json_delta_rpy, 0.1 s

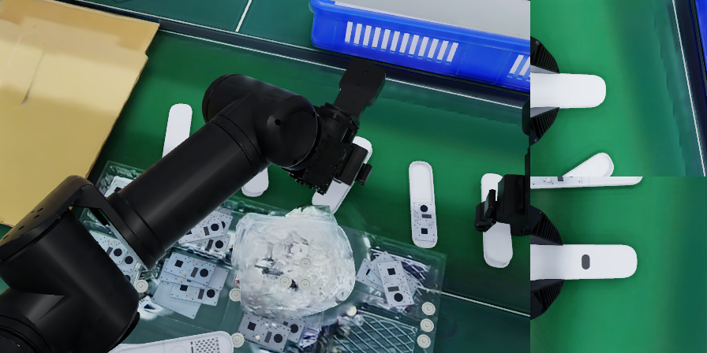R 609 -201 5, 23 2 -97, 13 -99 1, 36. L 644 40 4, 47 -13 -87, -26 -97 1, 36. Camera 145 22 762, 50 15 -85, 29 -96 0

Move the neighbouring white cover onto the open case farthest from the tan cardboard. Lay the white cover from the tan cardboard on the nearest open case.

{"right": {"position": {"x": -0.7, "y": -0.5, "z": -1.9}, "grip": 0.27}, "left": {"position": {"x": 0.5, "y": 1.4, "z": -1.4}, "rotation": {"roll": 0.2, "pitch": -0.1, "yaw": 0.1}, "grip": 0.26}}
